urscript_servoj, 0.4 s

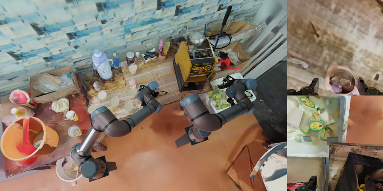R joints 7 -108 126 -110 -63 -84, 298 -767 226, 46 2 -89, -4 100 0, 88. L joints 25 -43 71 -118 -75 272, 506 -150 28, 25 11 -96, -41 91 0, 76. Camera -83 74 1511, 36 -12 -93, -32 -95 0
servoj([0.1264, -1.8830, 2.1924, -1.9183, -1.0969, -1.4670]) # right
rq_move(0) # right
servoj([0.4378, -0.7591, 1.2390, -2.0517, -1.3042, 4.7422]) # left
rq_move(35) # left

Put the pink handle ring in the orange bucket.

servoj([0.4404, -0.7560, 1.2420, -2.0587, -1.3042, 4.7453]) # left
rq_move(154) # left
